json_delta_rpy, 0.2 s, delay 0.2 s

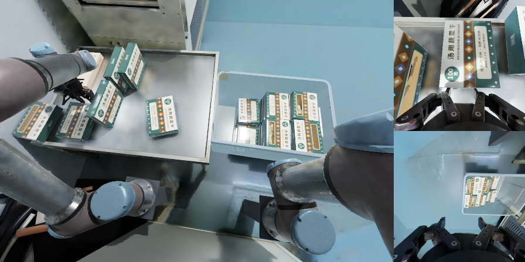R 371 -684 333, 50 -3 -87, 3 100 -1, 88. L 437 714 28, -21 0 -98, -1 100 0, 60. Camera 73 8 766, 34 10 -94, 13 -99 -6

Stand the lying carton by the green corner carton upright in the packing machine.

{"left": {"position": {"x": -2.4, "y": 0.3, "z": -0.7}, "grip": 0.68}}
